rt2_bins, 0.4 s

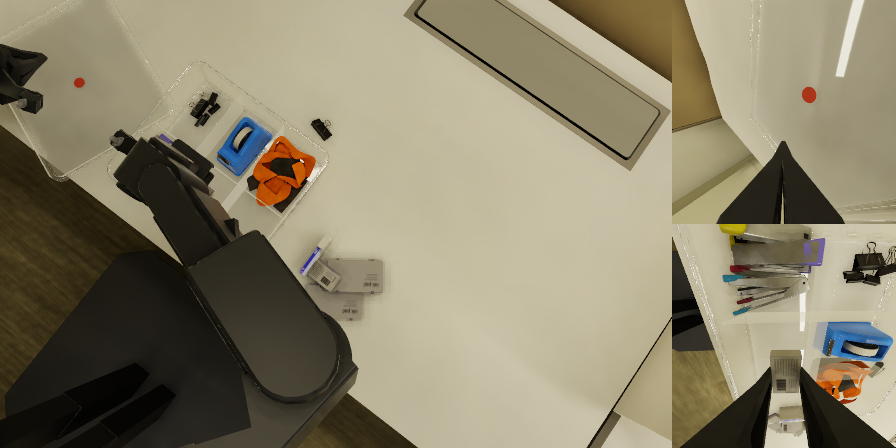R 416 37 87, 8 0 -100, 100 1 8, 29. L 431 412 53, 70 1 -71, -71 0 -70, 0. Camera 432 -232 832, 10 7 -99, 60 -80 0

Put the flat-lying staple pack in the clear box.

0 131 134 122 128 128 128 207 128 128 128 128 128 128 255
